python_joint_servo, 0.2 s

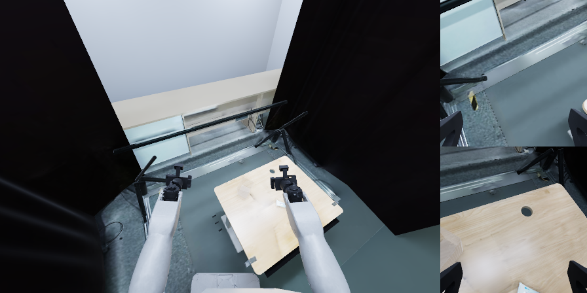R joints 7 -10 0 97 1 -39 -1, 591 -306 346, 79 -12 -61, 0 -98 19, 89. L joints -6 8 0 -98 1 39 0, 594 280 352, 80 6 -60, -2 -99 -13, 89. Torso joints -100. Base. Camera 156 58 1082, 68 -1 -73, 0 -100 1
right.servo_j([0.115, -0.169, -0.006, 1.698, 0.012, -0.681, -0.018])
right.gripper.move(0.089)
left.servo_j([-0.112, 0.143, -0.004, -1.713, 0.013, 0.682, -0.004])
left.gripper.move(0.089)
torso.move(-0.100)
base.move(0.000, 0.000, 0.000)

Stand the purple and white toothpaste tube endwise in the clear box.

base.move(0.010, -0.002, 0.016)
